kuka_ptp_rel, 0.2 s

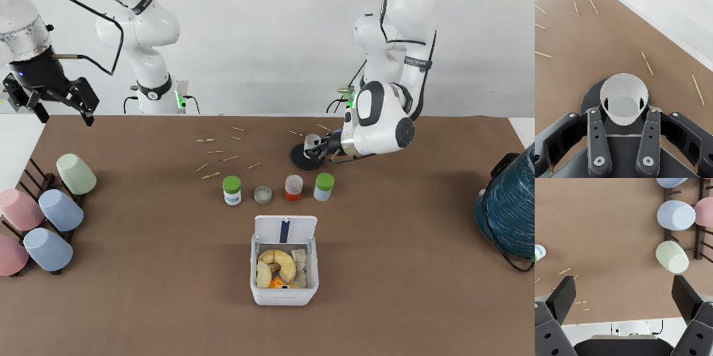R joints 3 -4 -4 -94 0 91 6, 541 -407 372, 1 0 -100, -9 -100 0, 88. L joints -13 4 -10 -140 -44 116 141, 315 143 40, -48 -50 -72, -75 66 4, 46. Camera 1058 -30 889, -59 3 -81, 1 100 2

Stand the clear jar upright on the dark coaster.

L: PTP_REL {A1 0.02, A2 0.56, A3 0.00, A4 0.15, A5 -0.05, A6 0.12, A7 0.31}
L: GRIP(6.0)
